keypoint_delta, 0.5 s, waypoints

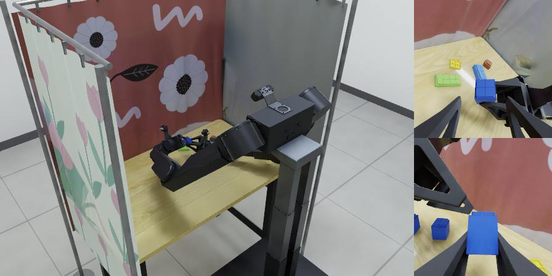R -95 1173 1670, -98 -3 20, 20 -15 97, 31. L -134 1143 1643, 49 31 82, 78 -57 -25, 57. Camera 1269, 0 56 83, 100 0 0

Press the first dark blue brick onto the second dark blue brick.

R492499502505489524492497465 L500500500503497499496503501
